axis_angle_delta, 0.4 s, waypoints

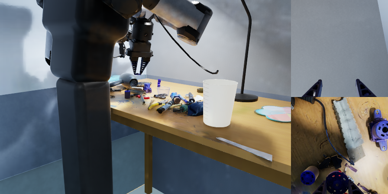R 259 38 112, 7 31 -95, 93 -37 -5, 26. L 479 254 270, 97 18 -14, -14 95 27, 42. Camera -521 -820 277, 68 70 -24, 72 -70 0

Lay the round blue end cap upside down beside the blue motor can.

right position: -7.3 3.3 -2.0; rotation: -0.89 -0.34 0.31 4.8; gripper: 1.4
left position: 0.0 -0.2 -0.2; rotation: 0.82 0.37 -0.43 0.6; gripper: 4.2
